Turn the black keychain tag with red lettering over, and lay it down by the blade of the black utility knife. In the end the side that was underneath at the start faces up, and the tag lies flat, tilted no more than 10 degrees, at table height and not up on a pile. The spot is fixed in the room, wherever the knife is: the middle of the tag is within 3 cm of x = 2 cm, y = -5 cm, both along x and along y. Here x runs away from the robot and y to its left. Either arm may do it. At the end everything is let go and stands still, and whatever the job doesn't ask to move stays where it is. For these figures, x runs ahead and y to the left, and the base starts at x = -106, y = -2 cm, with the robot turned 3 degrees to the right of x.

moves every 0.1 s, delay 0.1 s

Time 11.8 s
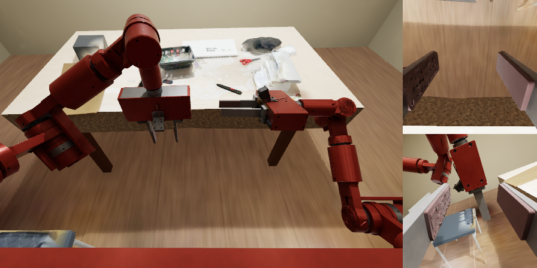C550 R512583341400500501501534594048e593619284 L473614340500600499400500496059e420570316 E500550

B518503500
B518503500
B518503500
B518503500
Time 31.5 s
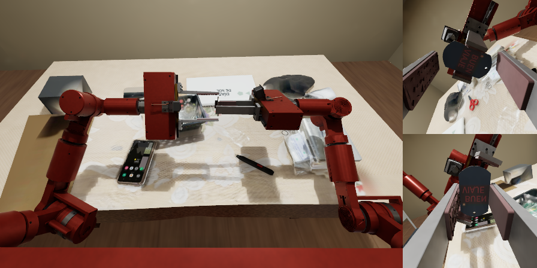C550 R509582341400499501501534594028e591619284 L510582341600500499499574433062e412617289 E500550

hold
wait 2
R504501500500500498500 L496499500
R507503500500500496500 L492499500
R509505500500500491500 L483500500
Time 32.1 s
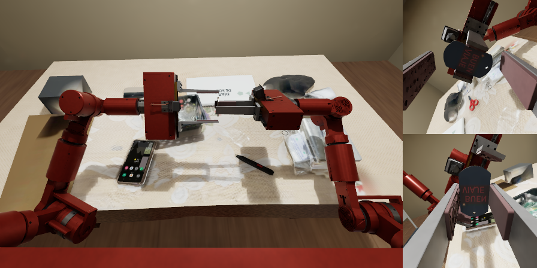C550 R509582341400501501501534594028e592618285 L510581341600500498499574433066e411617289 E500550

R511508500500501487500 L475500500e475501499
R510512500501501484500 L468500500e470501498
R509516500502501481500 L463501500
R508518499502501481500 L461501501
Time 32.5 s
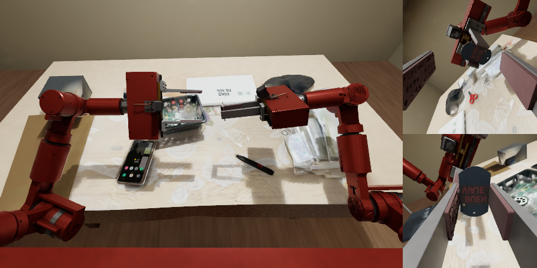C550 R513587340402522502509533594028e597614290 L498581341600500498499574432066e402618289 E500550

R506521499501501481500 L462500500
R504524499501501481500 L468499500
R503525499502501481500 L473500500
R502528498502501480500 L481500500
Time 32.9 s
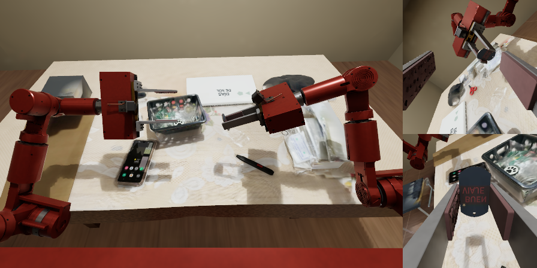C550 R515597339413549503519527594028e600608296 L483581341600500498499574433066e393618288 E500550

R500528498501501481500 L487500500
R498529498501501481500e483491508 L494500500
R498529499501501481500e478492507
R498530499501501481500
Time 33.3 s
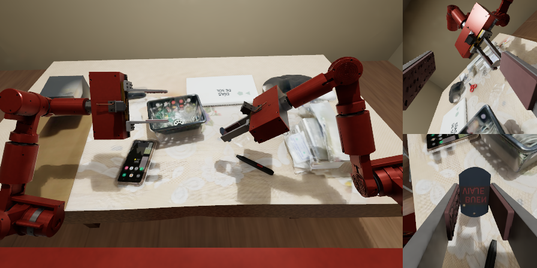C550 R516610339431572506528519594028e597603300 L478581341600500499499574433066e389617287 E500550

R498530498502501481500
R497530498502501481500
R497530498501501481500e471494502
R498524499501501483500e470496499
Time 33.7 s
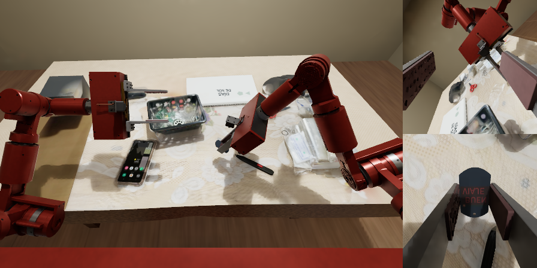C550 R515623339455589509534508594028e589600302 L478581341600500499499574433066e389617287 E500550

R499520500501501486500
R499518500501500491500
R499516499501500494500
R499512499500500497500
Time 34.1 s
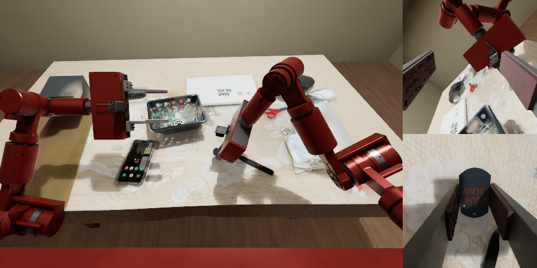C550 R514632338472596510536501593028e581599302 L478581341600500499499574433066e389617287 E500550

R499509500e492508492
R500504500e493507493
hold
hold
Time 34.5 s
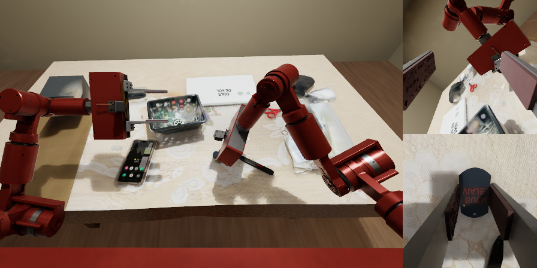C550 R514636338474596510536500593028e579601300 L478581341600500499499574433066e389617287 E500550

hold
R500501500
R500502500
R500502500
R500502500
R500502499
R500502500e494505494
R501503500e494505494
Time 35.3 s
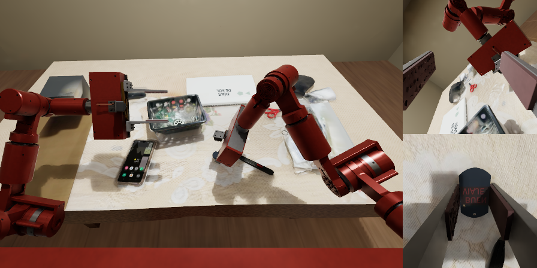C550 R514636338474596510536500593028e578601300 L478581341600500499499574433066e389617287 E500550

R500503499
R500502500
R500502500
R500500500
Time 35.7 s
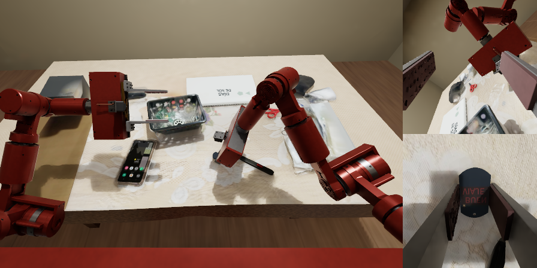C550 R514637338474596510536500593027e577603298 L478581341600500499499574433066e389617287 E500550

R500500500
hold
R500499500
R501498500
hold
R500500500500500500514
R500500500500500500514
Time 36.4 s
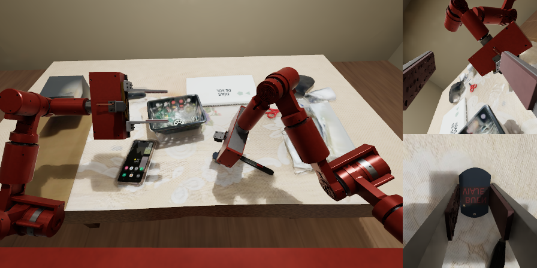C550 R514637338474596510536500593031e577603298 L478581341600500499499574433066e389617287 E500550

R500500500500500500506
hold
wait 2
R501497500
R502495499
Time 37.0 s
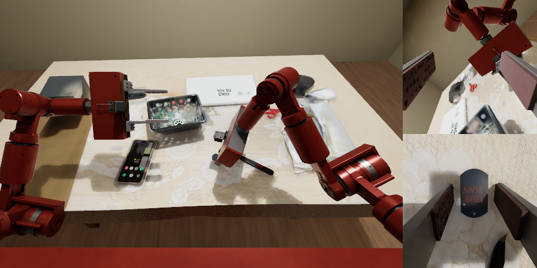C550 R514637338474596510536500593041e577603298 L478581341600500499499574433066e389617287 E500550

R503486498
R505479498
R507473498
R508469497
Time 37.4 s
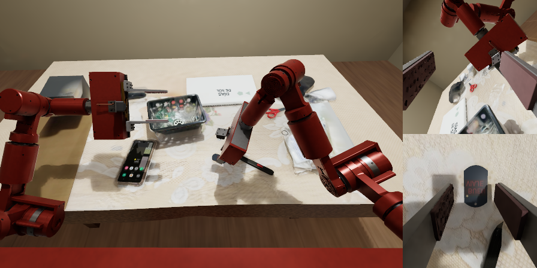C550 R516631337474596509535500594041e577600300 L478581341600500499499574433066e389617287 E500550

R506474498e493489504
R505481499e492493502
R502490500
hold
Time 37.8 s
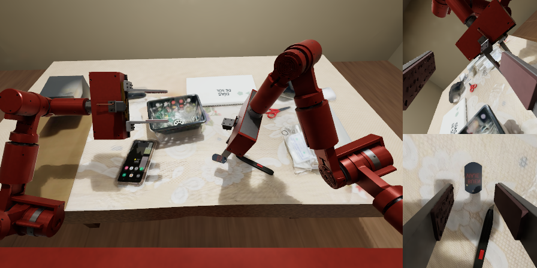C550 R519621336474596509536500593041e576596302 L478581341600500499499574433066e389617287 E500550

hold
hold
hold
hold
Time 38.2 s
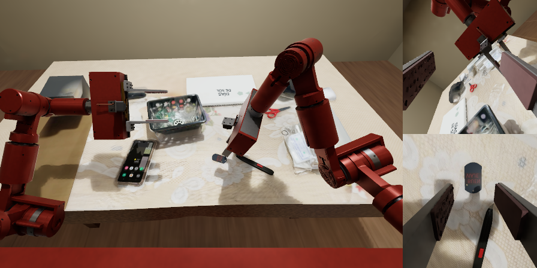C550 R519621336474596509536500593041e575596302 L478581341600500499499574433066e389617287 E500550

hold
hold
hold
hold
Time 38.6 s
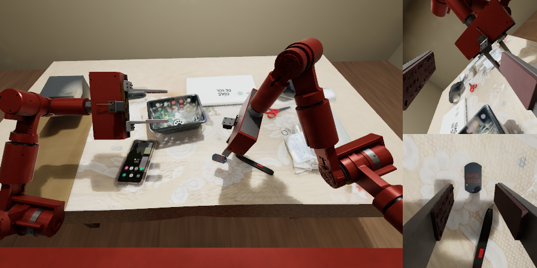C550 R519621336474596509536500593041e575596302 L478581341600500499499574433066e389617287 E500550

hold
hold
hold
hold
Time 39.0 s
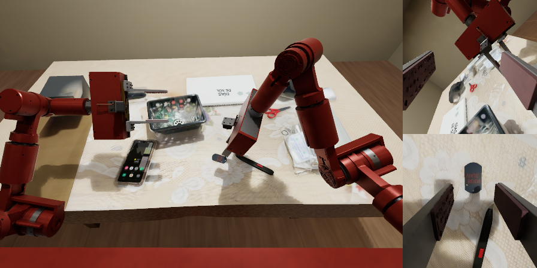C550 R519621336474596509536500593041e575596302 L478581341600500499499574433066e389617287 E500550

done
